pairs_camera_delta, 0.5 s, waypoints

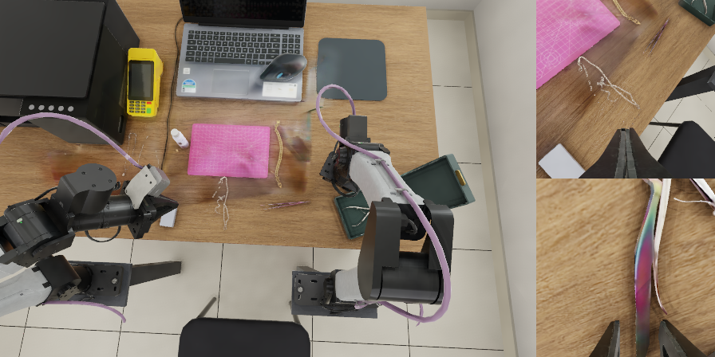R 186 -3 817, 4 16 99, 89 45 -11, 24. L -205 56 643, 67 -3 74, 59 63 -51, 0. Camera 808, 0 -23 -97

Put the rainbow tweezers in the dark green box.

R: position x=+0 y=+4 z=+2 rotation rx=-0.4 ry=+0.1 rz=+0.0 grip=-17 | L: position x=+0 y=+0 z=+0 rotation rx=+0.0 ry=+0.1 rz=+0.0
